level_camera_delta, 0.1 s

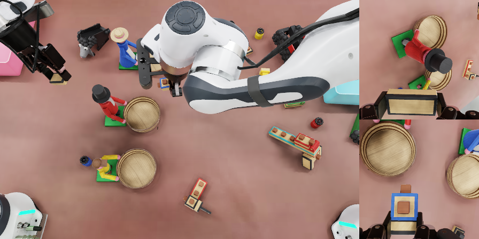R -36 720 401, -11 98 18, -12 -19 97, 32. L -341 643 376, 41 84 -35, 82 -51 -27, 64. Camera 896, -2 93 36, 100 2 0

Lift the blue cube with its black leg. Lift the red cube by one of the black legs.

R491469506497511519468 L534455489498501475459
